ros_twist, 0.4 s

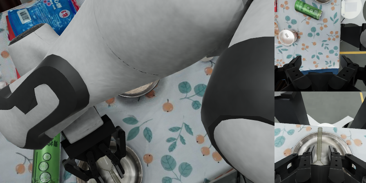R 290 -11 31, -66 -9 -74, -12 99 -1, 30. L 323 254 298, -4 1 -100, -100 2 4, 85. Camera 152 3 782, 34 -18 -92, -45 -89 1

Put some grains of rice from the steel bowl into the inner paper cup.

right_twist: {linear: {x: 0.003, y: 0.000, z: 0.009}, angular: {x: 0.00, y: 0.00, z: 0.00}}
right_gripper: {position: 0.030}
left_twist: {linear: {x: 0.000, y: 0.000, z: 0.000}, angular: {x: 0.00, y: 0.00, z: 0.00}}
left_gripper: {position: 0.085}
